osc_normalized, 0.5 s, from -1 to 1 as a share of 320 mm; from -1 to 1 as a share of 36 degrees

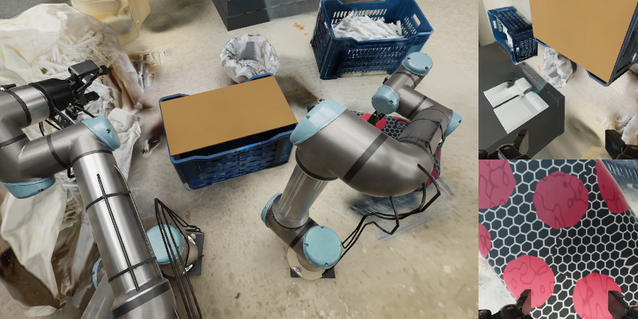R 495 -521 190, 10 -6 -99, -67 74 -11, 87. L 339 367 541, 81 -34 -48, -20 61 -77, 88. Camera -159 -7 1038, 48 2 -88, 2 -100 -2

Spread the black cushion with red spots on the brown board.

[-0.076, -0.158, -0.130, 0.066, 0.074, -0.137, -0.99, 0.000, 0.000, 0.000, 0.000, 0.000, 0.000, -0.99]
